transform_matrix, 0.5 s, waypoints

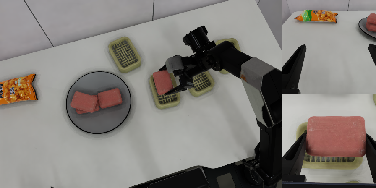R 364 -110 74, 3 76 -65, 100 -3 1, 79. L 125 347 116, 100 2 -3, 2 -100 3, 96. Camera 75 59 905, 31 -9 -95, -28 -96 0
right matrix: 0.014 1.000 0.027 0.364 0.648 -0.030 0.761 -0.110 0.761 0.007 -0.648 0.074; gripper: 0.079
left matrix: 0.028 0.021 0.999 0.125 0.027 -0.999 0.020 0.347 0.999 0.027 -0.028 0.116; gripper: 0.096

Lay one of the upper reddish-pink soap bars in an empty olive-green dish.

right matrix: 0.023 0.999 0.025 0.353 0.648 -0.034 0.761 -0.117 0.761 -0.002 -0.649 0.039; gripper: 0.065
